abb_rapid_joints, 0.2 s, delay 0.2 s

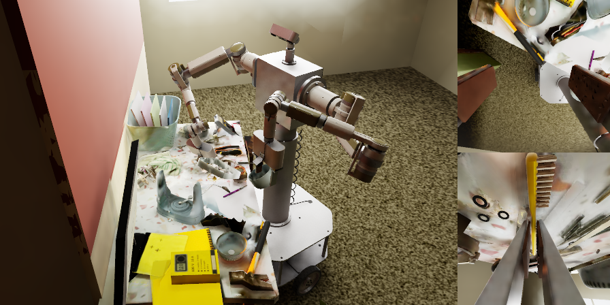R joints -26 67 -92 -94 -101 -134, 312 -232 21, -42 -20 -88, 42 -91 0, 6. L joints -21 35 -112 -109 101 -57, 405 360 338, 0 -2 -100, -3 -100 2, 84. Camera 1212 1299 1289, -46 -68 -56, -83 56 0
T_ROB_R: MoveAbsJ [-26.1,67.4,-91.7,-94.4,-100.5,-133.5], vmax, fine, tool0;
T_ROB_R: g_MoveTo 5.7;
T_ROB_L: MoveAbsJ [-21.5,35.1,-111.9,-108.8,100.8,-57.1], vmax, fine, tool0;
T_ROB_L: g_MoveTo 84.0;

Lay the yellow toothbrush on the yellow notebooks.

T_ROB_R: MoveAbsJ [-19.2,68.0,-94.3,-87.6,-98.0,-119.7], vmax, fine, tool0;
T_ROB_R: g_MoveTo 0.0;
T_ROB_L: MoveAbsJ [-21.7,44.6,-112.2,-112.2,96.7,-52.9], vmax, fine, tool0;
T_ROB_L: g_MoveTo 69.8;
